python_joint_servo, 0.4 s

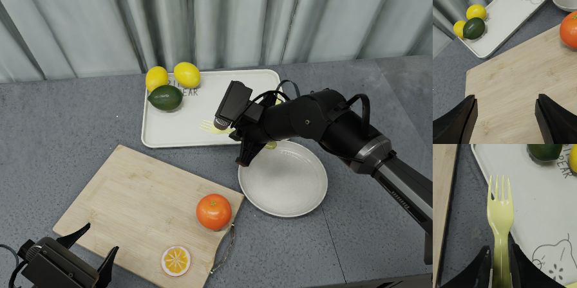R joints 27 103 -93 16 45 -46, 405 -33 138, 48 43 -77, 85 -44 28, 12. L joints -21 32 -32 0 31 32, 199 205 153, 83 -31 -45, -52 -70 -48, 45. Camera 16 40 638, 59 -5 -81, -8 -100 0
right.servo_j([0.471, 1.800, -1.619, 0.273, 0.789, -0.794])
right.gripper.move(0.012)
left.servo_j([-0.368, 0.551, -0.561, 0.001, 0.547, 0.554])
left.gripper.move(0.045)

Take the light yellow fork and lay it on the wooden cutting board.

right.servo_j([0.591, 1.579, -1.335, 0.553, 0.705, -1.388])
right.gripper.move(0.000)
left.servo_j([-0.286, 0.784, -0.803, -0.453, 0.770, 1.249])
left.gripper.move(0.044)
